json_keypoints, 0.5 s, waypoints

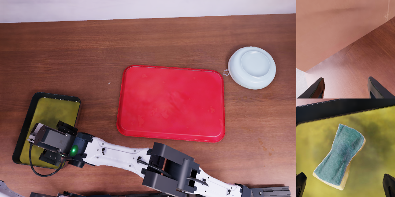R 210 345 72, 26 61 -75, 92 -39 0, 82. L 119 605 191, 27 81 -52, 84 -46 -29, 47. Camera 29 28 902, 37 -1 -93, -4 -100 0
{"right": {"points": [178.2, 271.4, 161.1, 162.7, 365.1, 71.6, 256.9, 324.7, 71.8]}, "left": {"points": [86.8, 507.5, 252.9, 147.0, 589.8, 181.4, 91.1, 620.4, 200.4]}}

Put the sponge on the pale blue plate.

{"right": {"points": [188.3, 313.0, 109.0, 173.4, 408.2, 21.2, 265.4, 364.0, 17.0]}, "left": {"points": [86.1, 508.1, 252.9, 145.9, 590.7, 181.2, 89.4, 621.2, 200.6]}}
